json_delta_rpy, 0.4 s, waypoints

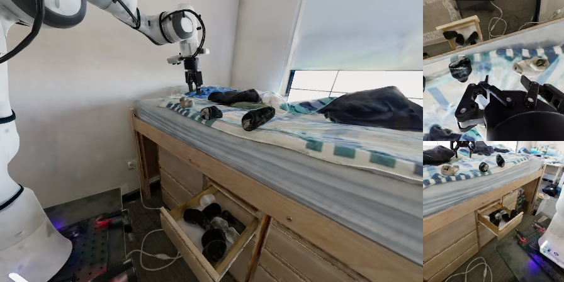R 614 286 51, 15 2 -99, 2 100 2, 88. Camera 253 -428 120, 52 76 -39, 84 -54 6

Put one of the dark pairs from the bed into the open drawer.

{"arm": {"position": {"x": 2.0, "y": -149.3, "z": -3.1}, "rotation": {"roll": -1.2, "pitch": 6.2, "yaw": -6.2}}}
